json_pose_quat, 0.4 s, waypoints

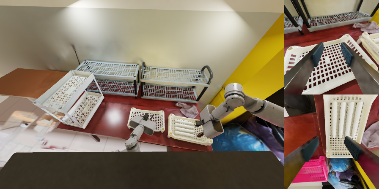R 303 -371 175, 0 3 -100, 98 -21 -1, 61. L 440 -58 126, 77 -36 -53, -43 -91 0, 41. Base. Camera 62 3 808, 66 -1 -75, -1 -100 0
{"right": {"position": [0.303, -0.371, 0.175], "rotation": [0.014, -0.777, -0.629, -0.010], "gripper": 0.061}, "left": {"position": [0.440, -0.058, 0.126], "rotation": [0.105, 0.855, -0.191, 0.471], "gripper": 0.041}, "base": [0.000, 0.000, 0.000]}

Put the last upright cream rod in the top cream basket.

{"right": {"position": [0.303, -0.377, 0.176], "rotation": [0.013, -0.779, -0.627, -0.011], "gripper": 0.062}, "left": {"rotation": [0.105, 0.854, -0.191, 0.472]}}
